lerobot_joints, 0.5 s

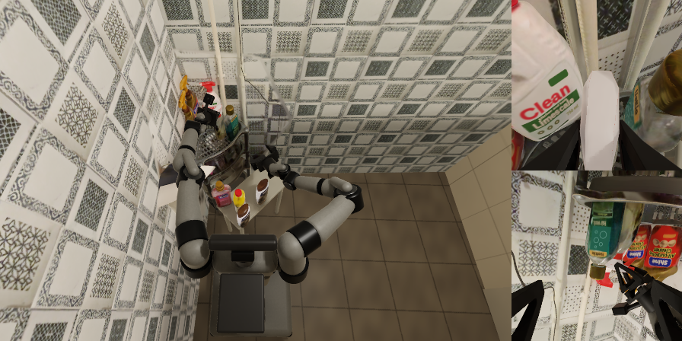R joints -77 46 -100 -102 -108 20 -24, 512 -44 161, 83 46 -30, -52 84 -15, 89. L joints -80 9 -94 -20 100 12 -26, 713 169 201, 75 -36 -55, -43 -90 1, 30. Camera -158 -35 1229, 47 0 -88, 0 -100 0
{"right_j1.pos": -77.0, "right_j2.pos": 45.6, "right_j3.pos": -100.3, "right_j4.pos": -102.2, "right_j5.pos": -108.5, "right_j6.pos": 19.5, "right_j7.pos": -24.0, "right_grip.pos": 99, "left_j1.pos": -80.1, "left_j2.pos": 9.3, "left_j3.pos": -93.8, "left_j4.pos": -19.6, "left_j5.pos": 100.0, "left_j6.pos": 11.7, "left_j7.pos": -26.2, "left_grip.pos": 33}

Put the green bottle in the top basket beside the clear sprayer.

{"right_j1.pos": -67.3, "right_j2.pos": 61.9, "right_j3.pos": -116.1, "right_j4.pos": -114.1, "right_j5.pos": -125.2, "right_j6.pos": 33.3, "right_j7.pos": -25.3, "right_grip.pos": 100, "left_j1.pos": -80.1, "left_j2.pos": 9.3, "left_j3.pos": -93.8, "left_j4.pos": -19.6, "left_j5.pos": 100.0, "left_j6.pos": 11.7, "left_j7.pos": -26.2, "left_grip.pos": 0}
